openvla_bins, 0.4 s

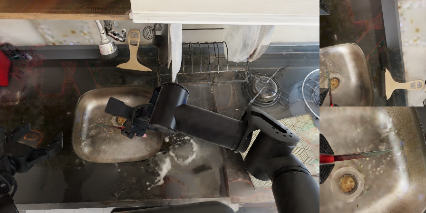R -133 86 881, -44 23 87, 29 -88 38, 13. L -344 67 704, 21 -46 86, 97 23 -11, 103. Camera 845, 2 -39 -92

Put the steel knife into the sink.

125 141 159 128 128 128 0 128 128 128 128 128 128 255
